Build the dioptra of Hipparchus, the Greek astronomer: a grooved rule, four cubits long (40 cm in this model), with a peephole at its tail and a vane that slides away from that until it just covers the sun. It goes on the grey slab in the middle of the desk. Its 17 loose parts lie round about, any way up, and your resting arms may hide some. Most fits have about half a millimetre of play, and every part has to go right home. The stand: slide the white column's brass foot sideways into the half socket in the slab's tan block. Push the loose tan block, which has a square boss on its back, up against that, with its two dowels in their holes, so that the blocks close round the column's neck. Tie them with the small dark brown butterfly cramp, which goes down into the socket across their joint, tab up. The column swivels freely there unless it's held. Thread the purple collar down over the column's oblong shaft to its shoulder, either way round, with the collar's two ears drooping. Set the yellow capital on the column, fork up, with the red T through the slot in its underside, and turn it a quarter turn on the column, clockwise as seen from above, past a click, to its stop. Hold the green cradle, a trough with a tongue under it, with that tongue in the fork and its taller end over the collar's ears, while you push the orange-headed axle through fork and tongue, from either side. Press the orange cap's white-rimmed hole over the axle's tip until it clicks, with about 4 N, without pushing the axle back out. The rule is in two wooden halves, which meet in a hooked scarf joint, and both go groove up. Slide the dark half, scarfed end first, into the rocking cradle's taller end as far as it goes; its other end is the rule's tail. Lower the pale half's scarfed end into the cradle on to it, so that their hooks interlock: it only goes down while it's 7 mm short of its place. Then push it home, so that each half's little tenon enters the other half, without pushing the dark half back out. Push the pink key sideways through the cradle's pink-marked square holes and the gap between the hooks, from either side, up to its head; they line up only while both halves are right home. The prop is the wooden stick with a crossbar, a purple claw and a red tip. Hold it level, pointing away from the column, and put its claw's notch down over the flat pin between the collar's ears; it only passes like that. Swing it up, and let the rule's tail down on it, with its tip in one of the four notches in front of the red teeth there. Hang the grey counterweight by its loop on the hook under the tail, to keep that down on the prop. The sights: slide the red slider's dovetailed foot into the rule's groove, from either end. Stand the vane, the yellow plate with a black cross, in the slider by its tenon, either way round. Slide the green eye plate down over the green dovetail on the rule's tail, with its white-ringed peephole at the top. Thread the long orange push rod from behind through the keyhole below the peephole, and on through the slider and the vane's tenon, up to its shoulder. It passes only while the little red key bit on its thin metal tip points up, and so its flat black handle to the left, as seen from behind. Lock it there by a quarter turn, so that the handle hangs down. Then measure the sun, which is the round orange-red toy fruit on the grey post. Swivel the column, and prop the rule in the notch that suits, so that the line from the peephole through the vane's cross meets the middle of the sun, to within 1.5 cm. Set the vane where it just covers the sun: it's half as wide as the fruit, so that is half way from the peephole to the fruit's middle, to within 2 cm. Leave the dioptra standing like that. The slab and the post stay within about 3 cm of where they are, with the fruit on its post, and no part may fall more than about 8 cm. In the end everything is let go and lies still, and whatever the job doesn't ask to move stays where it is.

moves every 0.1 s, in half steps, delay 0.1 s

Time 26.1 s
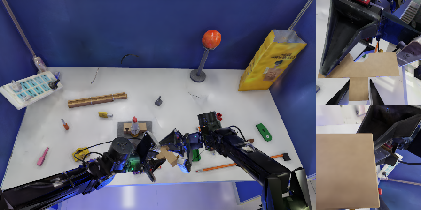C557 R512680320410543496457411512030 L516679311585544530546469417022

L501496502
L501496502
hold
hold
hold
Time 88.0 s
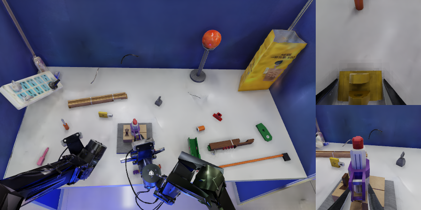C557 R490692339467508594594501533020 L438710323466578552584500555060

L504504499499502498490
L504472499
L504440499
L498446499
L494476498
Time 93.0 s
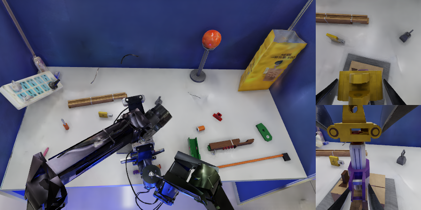C557 R490694339467507594594502533020 L490677345480577561595501531060

L503514497
L503514497496504501490
L503510497
L504510495
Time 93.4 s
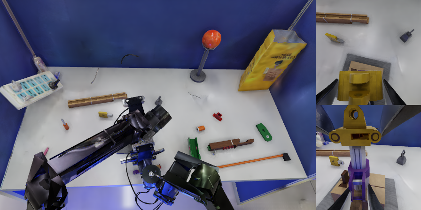C557 R490694339467507594594502533020 L490678345480577561595501530060

L502508494
L502508494
L504508495
L504508495
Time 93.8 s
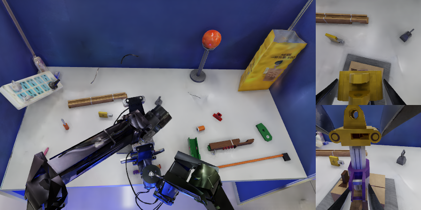C557 R490694339467507594594502533020 L490678345480577561595501530060

L502508494
L501508496
L501508496
L501506496
L501506496
L501506496
L501506496
L501506496
L501506496
L502504499500516500490
L502500501500532500490
L504500501499542502490
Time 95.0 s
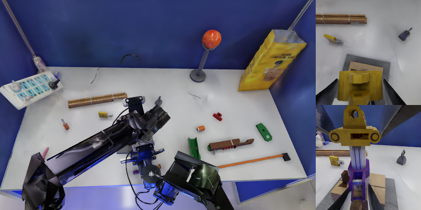C557 R490694339467507594594502533020 L490678345486577562598500522060

L504500501499546502490
L506500502501546502490
L506500502501546502490
L506500502501546504490
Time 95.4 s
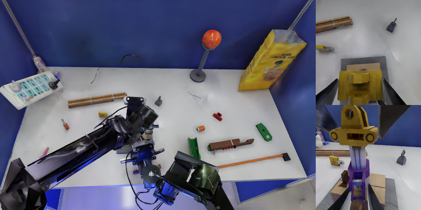C557 R490694339467507594594502533020 L490678345504577564600500494060

L506500502501546502490
L504500501501546502490
L504500501501546502490
L504500501503546505490
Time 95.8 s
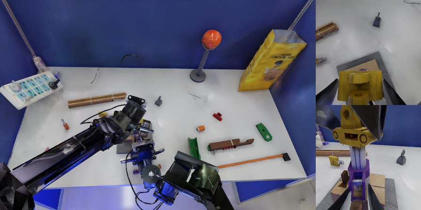C557 R490694339467507594595502533020 L490678345521578559594500466060

L504500499503546505490
L504500499503544503490
L504500501503544503490
L504500501503546503490
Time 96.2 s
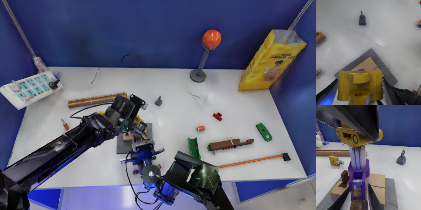C557 R490694339467507594595502533020 L490678345537578551581500441060

L504500499503546505490
L504500499503544505490
L502500501505544506490
L502502501505544506490
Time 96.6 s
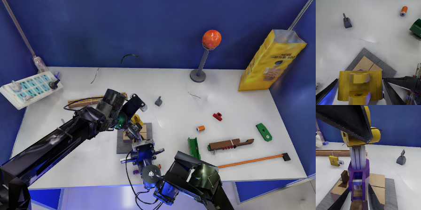C557 R490694339467507594595502533020 L490678345549578539561500421060

L502502501505544506490
L502502501505544504490
L500502500505546504490
L500502500505546506490
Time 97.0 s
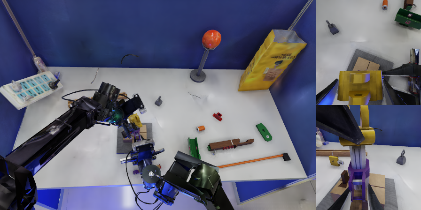C557 R490694339467507594595502533020 L490678345559578523537500407060

L500502500505544506490
L500502500505528506490
L500502500505514504490
L500500500505508504490
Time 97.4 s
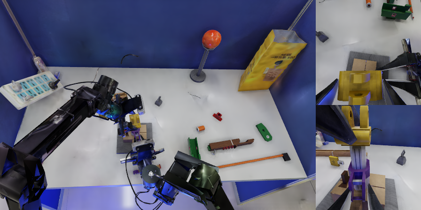C557 R490694339467507594595502533020 L490678346561578513521500402060

L500502500505506504490
L500502500505506504490
L502500501507506504490
L500500500504502501490
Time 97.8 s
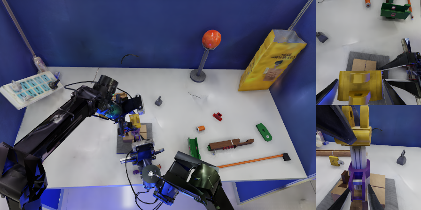C557 R490694339467507594595502533020 L490678346561578512520500402060

L499500502500498500490
L499500504498498499514
L499500504500498500512
L499498504498494499508
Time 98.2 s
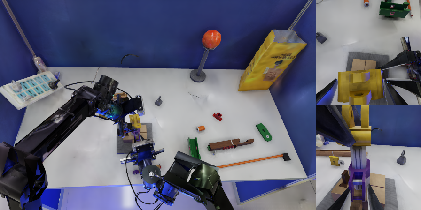C557 R490694339467507594594502533020 L490680345561579510517500401071

L500488508499492498500
L500486508499490496500
L502488509501492496500
R502498501 L502490507
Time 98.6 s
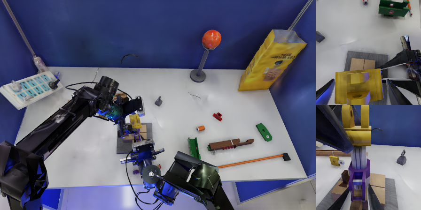C557 R490694339467507594594502533020 L490679345561578512519499402071

L499494502
R500498500499502502514 L486480498
R500498500499502502512 L474466496
R498492499501500502508 L453448490499494502500
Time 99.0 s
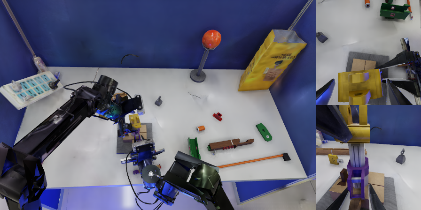C557 R491696339469510594595500532031 L488676345561578513521500402071

R496482501504498507500 L442440483499488502500
R501482484504498507500 L425438472499472504500
R506484466505498506500 L413444464500456508500
R496478457 L404454457498444508500
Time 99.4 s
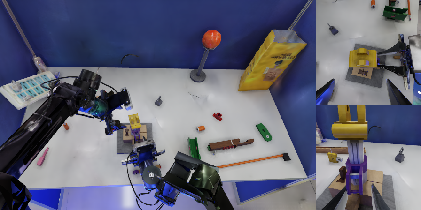C557 R491695336467509594594501533031 L475664340557579523536502407071

R485472458 L405460455500440506500
R463462468 L403468453501438502500
R448460478 L402472450504436501500
R429458494499496498500 L403480446505434497500
